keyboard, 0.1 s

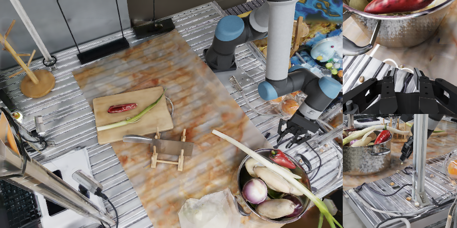R 506 955 376, -27 87 -42, -84 0 55, 31. Camera 1036, 3 89 46, 100 -4 0

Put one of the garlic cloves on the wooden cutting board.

-
